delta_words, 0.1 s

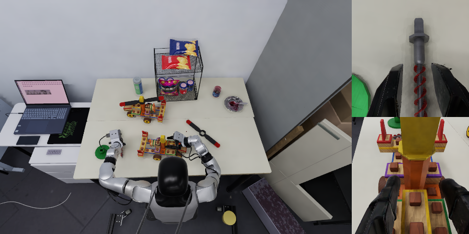R -25 1036 467, -91 40 12, 13 -1 99, 42. L -352 1116 521, -19 68 70, 97 1 25, 30. Camera 1169, 1 85 53, 100 -2 0

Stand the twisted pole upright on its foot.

R right 38 up 10 tipnear 1 cw 1 tipright 1 open 2 L right 4 up 2 away 4 tipaway 1 close 1
